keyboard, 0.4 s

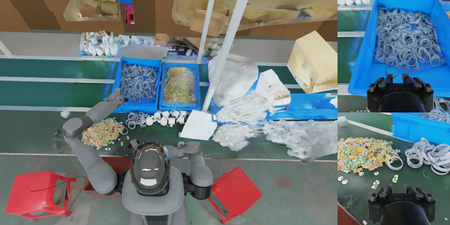R -276 1384 615, -39 67 63, 85 -1 53, 32. L -338 1259 931, 2 79 62, 100 0 -2, 25. Camera 1427, 2 84 54, 100 -2 0

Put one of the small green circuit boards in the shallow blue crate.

R> a3 f1 w1 x1
